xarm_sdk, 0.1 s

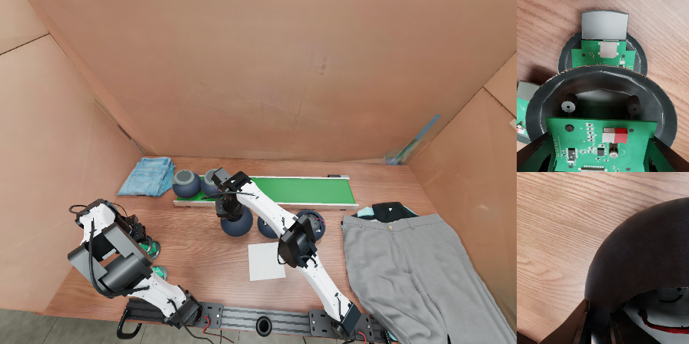R 315 179 130, -6 34 -94, 25 -91 -34, 13. L 193 493 98, -5 -5 -100, 52 -85 2, 56. Camera -46 13 850, 64 5 -76, 6 -100 -1
right.set_servo_cartesian([315.2, 179.3, 130.3, -160.1, -1.9, 14.9])
right.set_gripper_position(119)
left.set_servo_cartesian([192.7, 493.2, 98.2, 178.8, 3.8, 31.3])
left.set_gripper_position(506)

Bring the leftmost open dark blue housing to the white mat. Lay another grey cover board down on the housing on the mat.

right.set_servo_cartesian([321.3, 184.8, 165.5, -156.8, -6.5, 14.6])
right.set_gripper_position(0)
left.set_servo_cartesian([198.3, 496.7, 116.1, 179.8, 0.9, 30.8])
left.set_gripper_position(407)
